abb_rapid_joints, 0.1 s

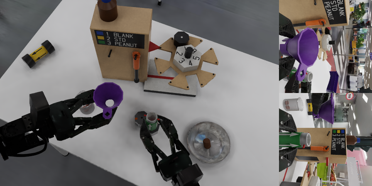R joints -2 -31 47 -104 -17 -10 2, 399 77 133, 64 77 -3, 77 -64 2, 32. L joints 42 49 8 -133 36 5 -7, 385 191 169, 79 -54 -28, -56 -83 1, 39. Camera 158 -4 826, 39 19 -90, 43 -90 0
T_ROB_R: MoveAbsJ [-2.3,-30.7,47.2,-103.9,-17.3,-9.9,1.8], vmax, fine, tool0;
T_ROB_R: g_MoveTo 32.2;
T_ROB_L: MoveAbsJ [42.5,48.9,7.9,-132.6,35.8,5.2,-7.4], vmax, fine, tool0;
T_ROB_L: g_MoveTo 38.8;

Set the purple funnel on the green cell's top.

T_ROB_R: g_MoveTo 19.6;
T_ROB_L: MoveAbsJ [41.5,49.6,6.9,-134.6,36.0,6.7,-7.6], vmax, fine, tool0;
T_ROB_L: g_MoveTo 26.9;
